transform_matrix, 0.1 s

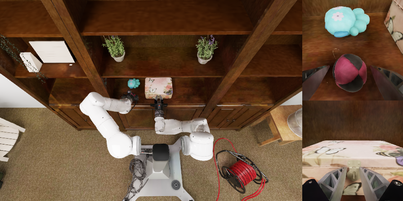R 520 -11 54, 100 0 -7, 0 -100 0, 24. L 552 231 26, 73 -9 -68, -11 -99 0, 72. Camera -187 41 1264, 49 1 -87, 0 -100 -1
right matrix: 0.066 -0.001 0.998 0.520 0.001 -1.000 -0.002 -0.011 0.998 0.001 -0.066 0.054; gripper: 0.024
left matrix: 0.674 -0.115 0.730 0.552 -0.077 -0.993 -0.085 0.231 0.735 0.001 -0.678 0.026; gripper: 0.072

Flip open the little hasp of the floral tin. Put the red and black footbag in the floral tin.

right matrix: 0.064 -0.002 0.998 0.522 -0.001 -1.000 -0.001 -0.012 0.998 -0.001 -0.064 0.053; gripper: 0.000
left matrix: 0.674 -0.116 0.729 0.553 -0.077 -0.993 -0.086 0.230 0.734 0.002 -0.679 0.026; gripper: 0.038
